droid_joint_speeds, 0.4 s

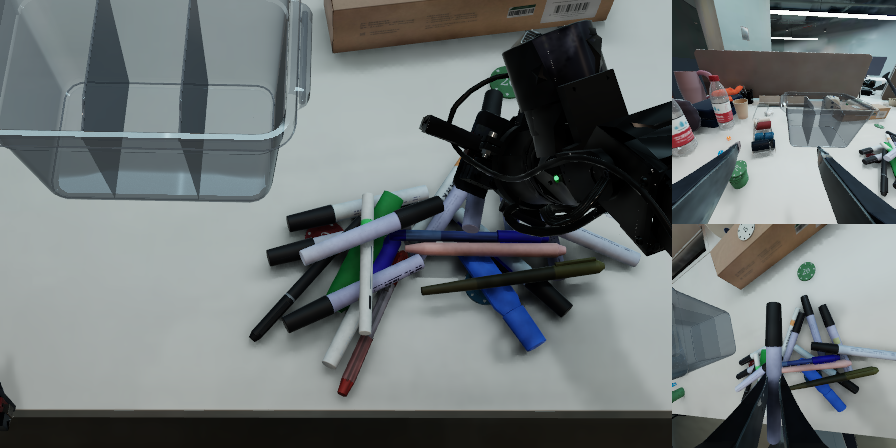R joints 24 98 78 -38 -2 40, 402 -125 133, 45 24 -86, -20 -91 -36, 15. L joints -1 2 1 3 0 0, 250 300 178, 100 -1 -1, -1 -100 0, 88. Camera 0 1 847, 44 -1 -90, 2 -100 2

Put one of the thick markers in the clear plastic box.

[0.00, 0.00, 0.00, 0.00, 0.00, 0.00, 1.00, 0.00, 0.00, 0.00, 0.00, 0.00, 0.00, 0.00]
